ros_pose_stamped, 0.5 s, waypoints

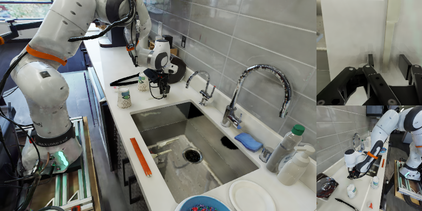R 575 324 190, 10 1 -100, -9 100 0, 44. Camera 138 -600 809, 33 75 -57, 93 -37 5
pose: {position: {x: 0.5755, y: 0.3242, z: 0.1904}, orientation: {x: -0.045, y: 0.998, z: 0.003, w: 0.049}}
gripper: {position: 0.0441}

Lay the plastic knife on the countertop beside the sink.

pose: {position: {x: 0.5734, y: 0.3247, z: 0.2558}, orientation: {x: -0.045, y: 0.998, z: 0.004, w: 0.048}}
gripper: {position: 0.0436}
